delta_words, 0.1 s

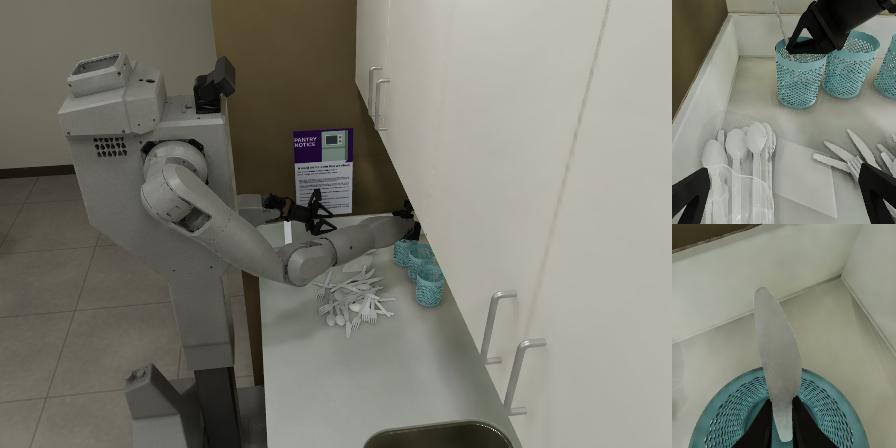R 259 1229 1738, 21 69 70, 96 1 -29, 12. L -15 1169 1721, 92 37 12, 13 -1 -99, 89. Camera 1340, 0 56 83, 100 0 0

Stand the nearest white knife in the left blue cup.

R down 3 away 1 tipaway 0 open 13 L right 1 up 2 away 1 close 1
